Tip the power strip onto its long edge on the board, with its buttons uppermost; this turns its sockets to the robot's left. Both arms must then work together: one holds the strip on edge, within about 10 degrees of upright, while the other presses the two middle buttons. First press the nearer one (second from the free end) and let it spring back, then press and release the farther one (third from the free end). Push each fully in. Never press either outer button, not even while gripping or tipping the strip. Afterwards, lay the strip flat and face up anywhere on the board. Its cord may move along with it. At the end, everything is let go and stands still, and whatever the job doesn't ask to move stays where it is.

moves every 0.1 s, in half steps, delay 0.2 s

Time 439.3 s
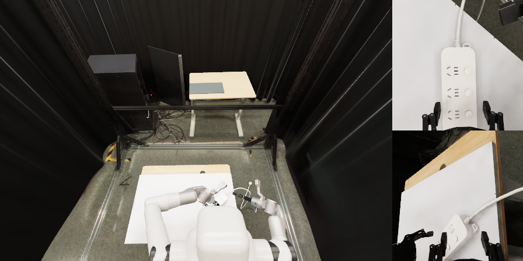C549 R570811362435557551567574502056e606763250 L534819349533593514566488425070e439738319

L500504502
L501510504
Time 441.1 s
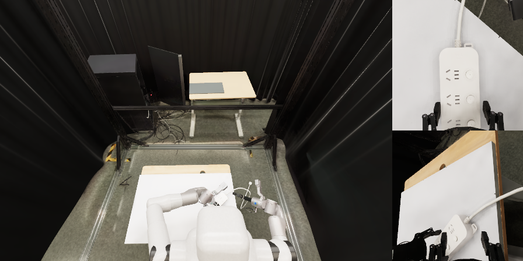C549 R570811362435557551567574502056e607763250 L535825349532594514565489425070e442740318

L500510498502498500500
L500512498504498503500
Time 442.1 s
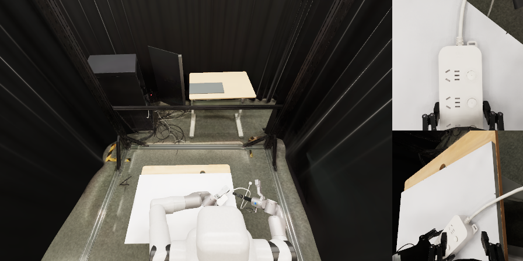C549 R570811362435557551567574502056e607763250 L535829349525594523566501425070e445743318

L500500500500498500460
L500500500500500500460
L500500498498500500460
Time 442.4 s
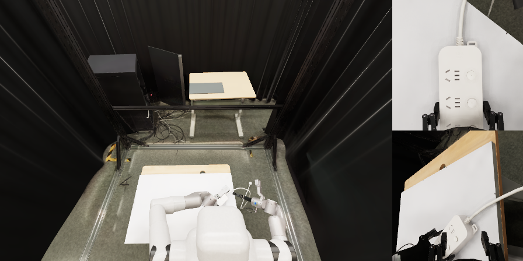C549 R570811362435557551567574502056e607763250 L535829349525594523566501425068e445743318

L500500500498500500460
L500500500500500500460
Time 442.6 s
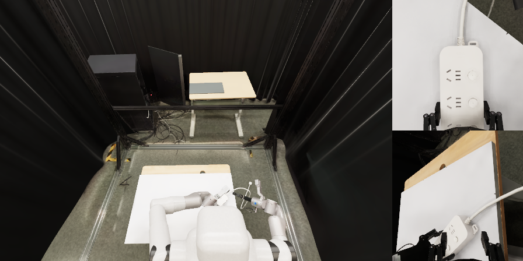C549 R570811362435557551567574502056e607763250 L535829349525594523566501425067e445743318

L504498503498492498490
L510496503496482497490
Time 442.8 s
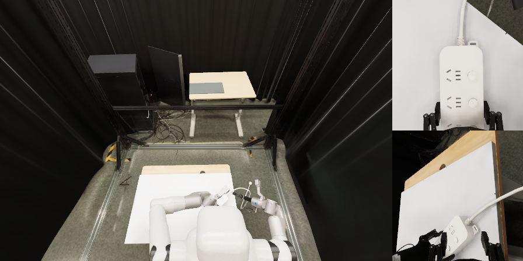C549 R570811362435557551567574502056e607763250 L535829349525594522566500425067e445743318

L519492505495470493490
Re524488500 L525488508495462491490
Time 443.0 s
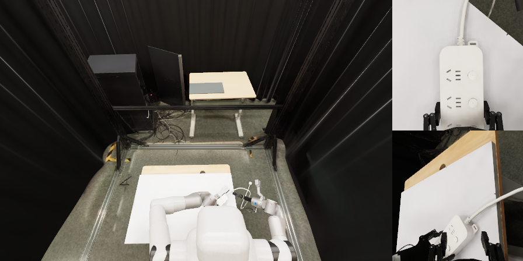C549 R570811362435557551567574502056e607763250 L535829349525594522569499427067e446743318

Re531486498 L527490508494460489490
R505504497 L529492508494460489490
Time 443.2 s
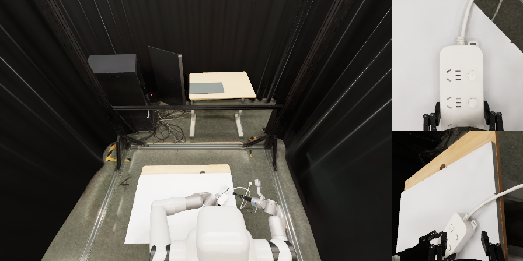C549 R570811362435556551567575502056e608763250 L537828349524594524577497436067e447746316

R492500501 L525494508496460489490
R481500503 L525494508496460487490e522536473
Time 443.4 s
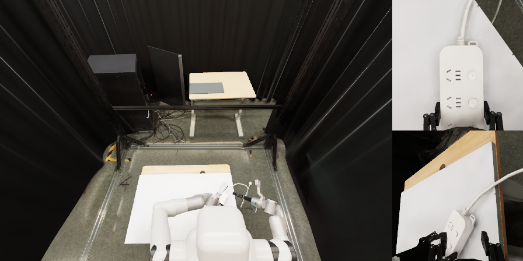C549 R570811362436557551567574502056e610762250 L539828350524594525585492448067e449748315

R467500507e511496506 L523494505496460487490e522534471
R456498512e513496510 L521496505496458487490
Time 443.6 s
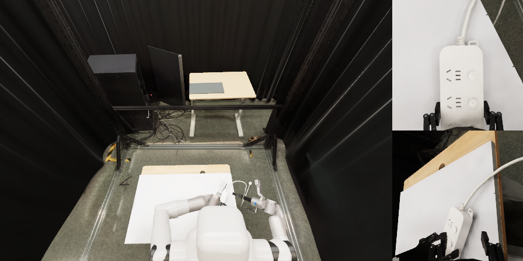C549 R570812361436557551567574502056e609762250 L541827351523593527591489461067e451751313

R454498509 L522494503498458488490
R454498511 L519496505498460488490
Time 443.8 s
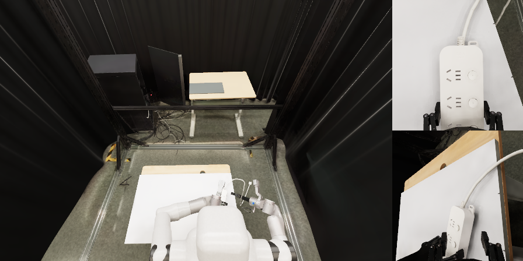C549 R566812362436557551567574502056e609762251 L543827352523593529595484475067e453755310

R460498510 L518496505499468490490
R469496508e509498509 L512496504499476494490
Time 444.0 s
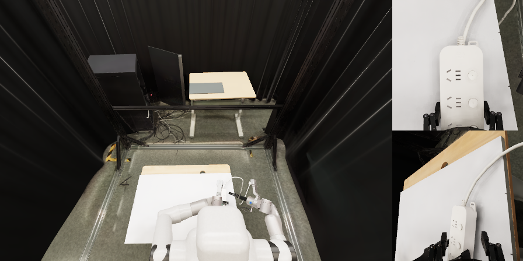C549 R562813363436558551568574502056e609763252 L545827352522592532597480489067e455757308

R485496506e516494504 L508496501499488496490
R496498501 L504496503
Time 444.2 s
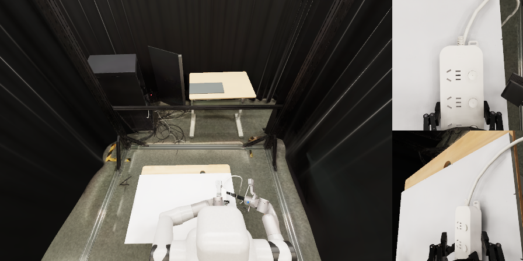C549 R559813364436557551567574502056e607763253 L546826352522592534597477499067e457759306

L499498504
L499498504
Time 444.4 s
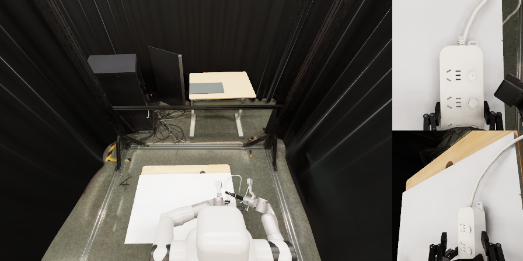C549 R557812364435557551567574502056e608763253 L547826352522592534597476502067e458759305

L499498504
L499496506
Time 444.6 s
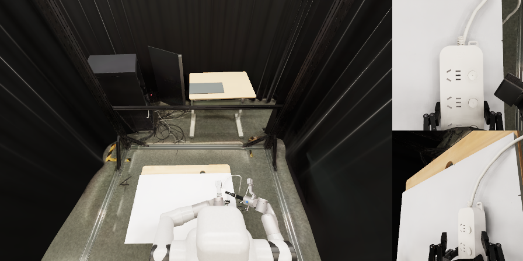C549 R557812364435557551567574502056e608763253 L547826352522592534597476502067e458759305

L499498504
hold
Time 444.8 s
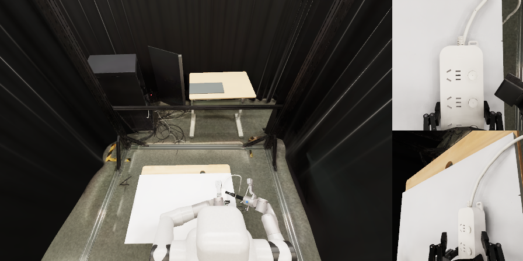C549 R557812364435557551567574502056e608763253 L547826352522592534597476503067e458759305

hold
hold
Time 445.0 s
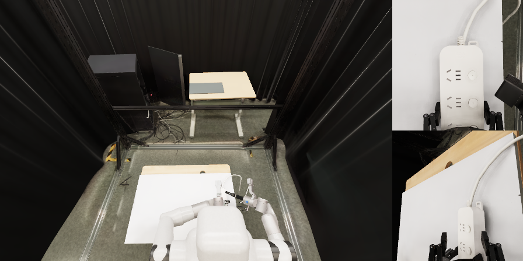C549 R557812364435557551567574502056e609763253 L547826352522591534597476503067e458759305

R493506505 L498496502501500490490
R486512510 L496494501501500478490
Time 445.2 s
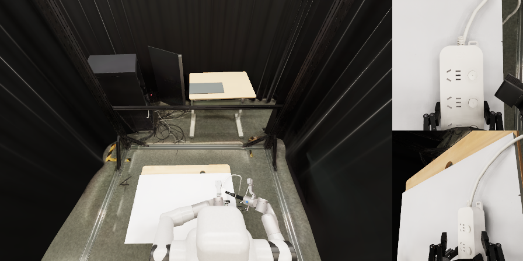C549 R557812364435557551567574502056e609763253 L547826352522591534597476503067e458759305

R480520515 L486496500501498468490
R475524519 L482498497501498464490
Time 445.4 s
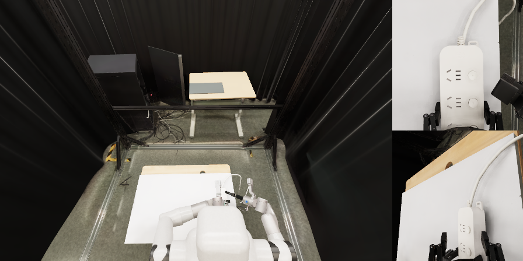C549 R557813365436557551567574502056e608763254 L548825353527590535595470502067e455760304

R472526522 L480500497500500462490
R472526524 L481502495500500462490
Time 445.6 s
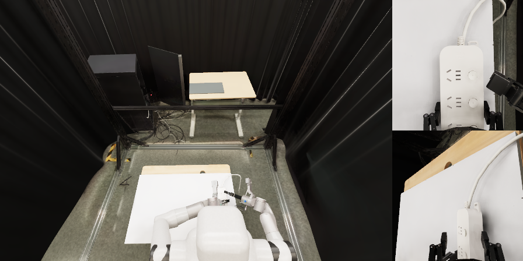C549 R555815366436557551567574502056e607764256 L547824353538585535591458502067e448760301

R470526524e491506531 L481504495499498467490
R470526524e489506531 L482506495500498474490
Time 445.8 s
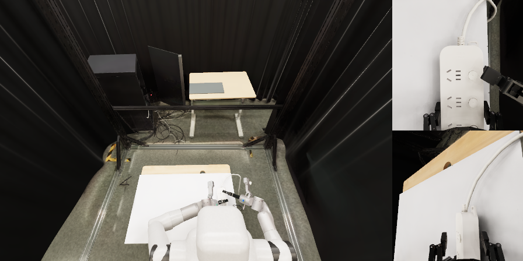C549 R552818368436557551567574502056e606765258 L546824353550579536584446502067e441760297

R477522519 L492504497500500484490
R481516517 L492506497
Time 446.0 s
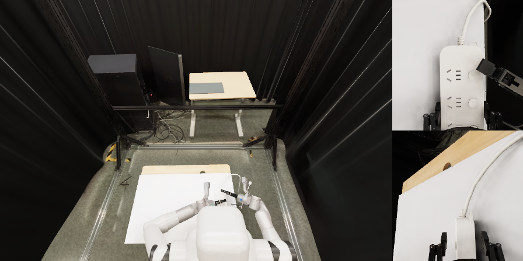C549 R549820371436557551567574502056e605765261 L544824353559572536577436502067e436760294

R488508510500500500460
R493504503500500500460
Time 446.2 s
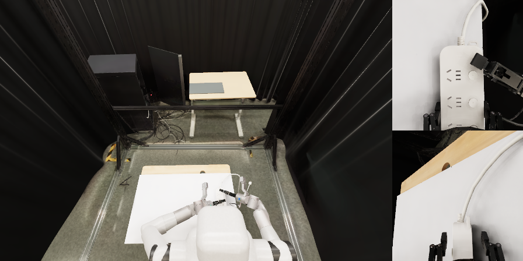C549 R548823373436557551567574502056e604766263 L543824353562570536574433502067e435760292

R498502500500502500460
R500502500500502500470
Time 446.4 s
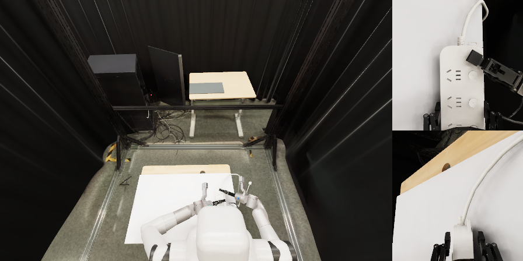C549 R547823373436557551567574502038e603766265 L543825353562570536574433502067e434760292

R500502498500500500470
R500502500500500500470
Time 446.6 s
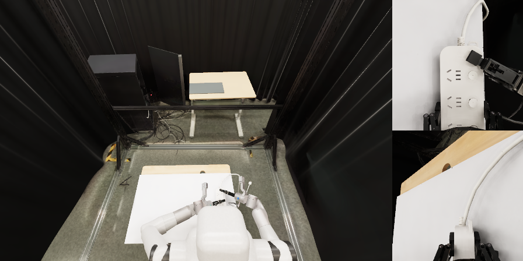C549 R546823374436557551567574502031e603766264 L543825353562570536574433502067e434760292

L502500498500500500514
hold
